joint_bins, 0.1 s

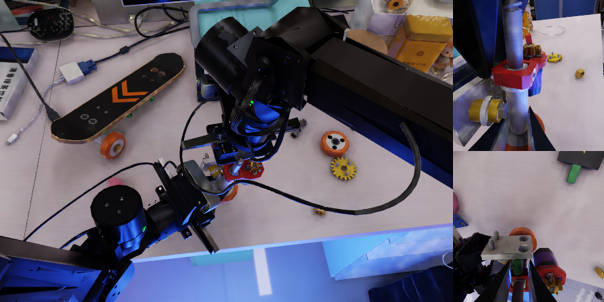R joints 37 116 108 -70 -6 28, 330 -18 133, 9 20 -98, 20 -96 -18, 17. L joints -35 109 30 69 24 18, 313 -3 75, 49 -85 -19, -87 -46 -19, 18. Camera 77 17 605, 49 -5 -87, -11 -99 0

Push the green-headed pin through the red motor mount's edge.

127 127 128 127 128 128 57 127 128 128 128 125 127 0
